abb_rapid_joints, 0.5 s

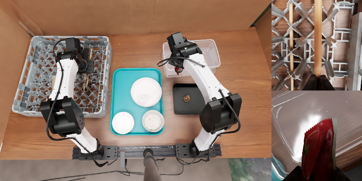R joints 16 110 97 -61 20 37, 438 -195 184, 38 -26 -89, -42 -90 9, 30. L joints 8 110 93 -56 2 8, 432 300 150, 29 0 -96, -3 -100 -1, 6. Camera 38 30 914, 32 2 -95, -3 -100 -3
T_ROB_R: MoveAbsJ [15.9,110.3,97.5,-60.5,20.3,36.8], vmax, fine, tool0;
T_ROB_R: g_MoveTo 30.1;
T_ROB_L: MoveAbsJ [8.1,110.0,92.8,-55.7,1.6,7.8], vmax, fine, tool0;
T_ROB_L: g_MoveTo 6.1;

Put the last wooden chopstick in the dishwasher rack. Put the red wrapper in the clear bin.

T_ROB_R: MoveAbsJ [7.0,117.3,109.6,-61.5,16.5,35.5], vmax, fine, tool0;
T_ROB_R: g_MoveTo 7.4;
T_ROB_L: MoveAbsJ [8.3,120.8,100.3,-61.0,1.4,8.9], vmax, fine, tool0;
T_ROB_L: g_MoveTo 2.0;
